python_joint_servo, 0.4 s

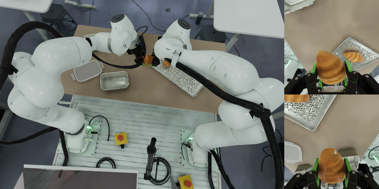R joints 9 -4 26 -127 27 133 110, 426 -29 171, 0 37 -93, -100 0 0, 59. L joints -8 -3 -28 -127 -28 134 -107, 425 18 172, -1 -38 -92, 100 -1 0, 61. Camera -178 -18 1060, 39 2 -92, 11 -99 2
right.servo_j([0.158, -0.064, 0.461, -2.220, 0.474, 2.326, 1.921])
right.gripper.move(0.059)
left.servo_j([-0.143, -0.058, -0.494, -2.211, -0.483, 2.334, -1.867])
left.gripper.move(0.061)

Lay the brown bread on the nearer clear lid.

right.servo_j([0.159, -0.066, 0.461, -2.219, 0.482, 2.327, 1.916])
right.gripper.move(0.083)
left.servo_j([-0.144, -0.057, -0.493, -2.213, -0.484, 2.337, -1.866])
left.gripper.move(0.021)
